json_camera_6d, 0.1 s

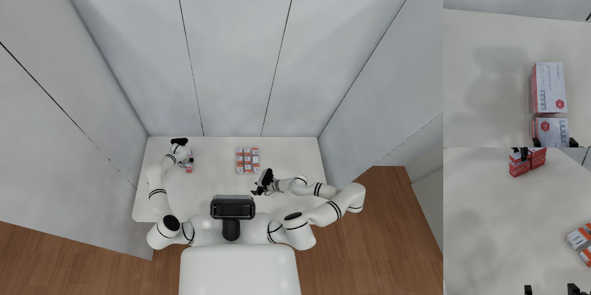R 189 224 1295, -47 20 86, 46 -77 43, 49. L -216 96 1475, 0 25 97, 100 -9 2, 36. Camera 1396, -2 -50 -87
{"right": {"position": [0.189, 0.224, 1.295], "rotation": [-0.753, -0.602, -0.265, 0.465, -0.773, 0.432], "gripper": 0.049}, "left": {"position": [-0.216, 0.096, 1.475], "rotation": [-0.095, -0.963, 0.252, 0.996, -0.091, 0.024], "gripper": 0.036}}

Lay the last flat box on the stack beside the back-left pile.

{"right": {"position": [0.189, 0.224, 1.295], "rotation": [-0.753, -0.602, -0.264, 0.465, -0.772, 0.433], "gripper": 0.050}, "left": {"position": [-0.215, 0.100, 1.480], "rotation": [-0.093, -0.963, 0.255, 0.996, -0.089, 0.026], "gripper": 0.021}}
